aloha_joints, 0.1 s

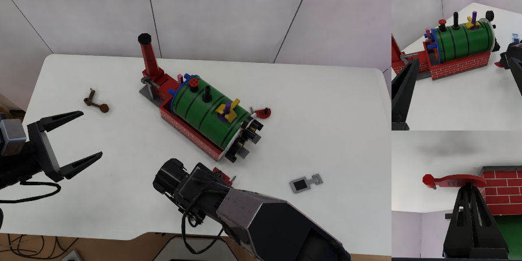R joints 57 141 -91 40 -34 -86, 302 -42 56, 48 -30 -82, 58 81 5, 5. L joints 10 96 -24 -55 -65 15, 319 231 277, 55 -83 -14, -83 -55 0, 97. Camera 146 11 729, 39 1 -92, 4 -100 0
[0.172, 1.673, -0.411, -0.955, -1.137, 0.263, 0.99, 0.992, 2.464, -1.587, 0.691, -0.597, -1.509, 0.06]

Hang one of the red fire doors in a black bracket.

[0.172, 1.673, -0.411, -0.955, -1.137, 0.263, 1.00, 0.962, 2.367, -1.505, 0.632, -0.554, -1.415, 0.00]
